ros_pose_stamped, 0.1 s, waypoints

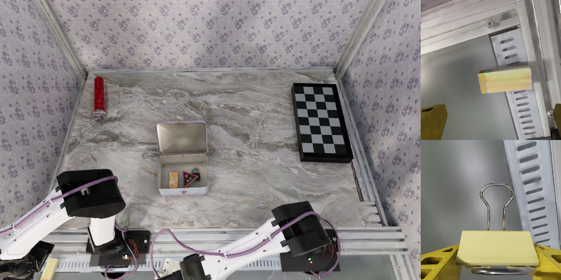R -118 53 52, 3 8 -100, 96 -27 1, 51. L -91 502 86, 1 20 -98, 97 -24 -4, 84. Camera -175 0 952, 51 1 -86, 0 -100 -1
right_pose: {position: {x: -0.1183, y: 0.0527, z: 0.0524}, orientation: {x: -0.798, y: -0.602, z: -0.036, w: 0.022}}
right_gripper: {position: 0.0508}
left_pose: {position: {x: -0.0906, y: 0.5016, z: 0.0858}, orientation: {x: -0.786, y: -0.610, z: -0.066, w: 0.078}}
left_gripper: {position: 0.0843}

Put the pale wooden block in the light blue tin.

right_pose: {position: {x: -0.1182, y: 0.0526, z: 0.0522}, orientation: {x: -0.798, y: -0.601, z: -0.039, w: 0.021}}
right_gripper: {position: 0.0437}
left_pose: {position: {x: -0.0801, y: 0.4957, z: 0.0775}, orientation: {x: -0.789, y: -0.606, z: -0.088, w: 0.059}}
left_gripper: {position: 0.0856}
